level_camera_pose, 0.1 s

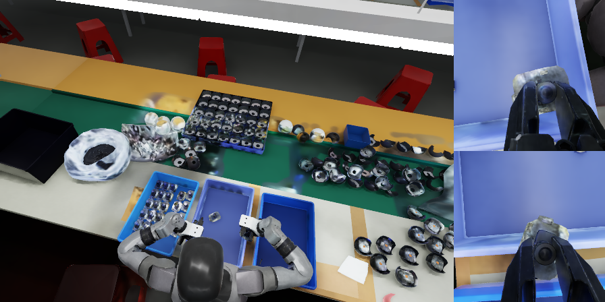R 115 1011 346, -47 87 13, 28 1 96, 15. L -91 1012 311, 53 82 -22, -38 0 -93, 15. Camera 1120, 3 79 62, 100 -3 0
R529753337453587513528501596015 L477753328553582478462500407015

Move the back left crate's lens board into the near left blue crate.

R524753337452587512526501596000 L473752329553582478462500408000
